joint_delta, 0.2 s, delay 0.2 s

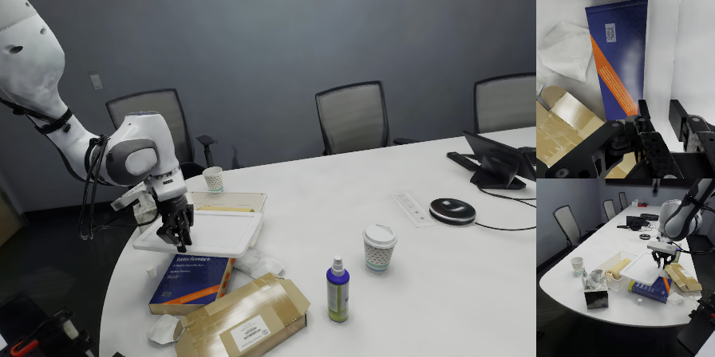R joints 16 23 -12 -138 0 158 76, 483 21 173, -4 -5 -100, 95 31 -6, 25. Camera 130 -528 648, 72 52 -46, 53 -84 -11

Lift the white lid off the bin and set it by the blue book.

R502439458355456601482475
